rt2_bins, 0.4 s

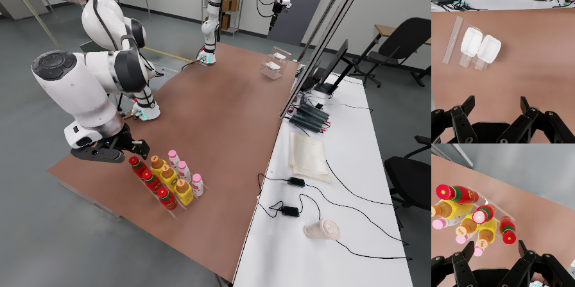R 445 -995 380, -1 1 -100, -92 -38 1, 86. L 600 513 457, -2 5 -100, 0 -100 -6, 86. Camera 821 -1128 875, -21 55 -81, 90 43 6

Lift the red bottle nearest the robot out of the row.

0 104 126 87 127 128 128 56 128 128 128 128 128 128 0
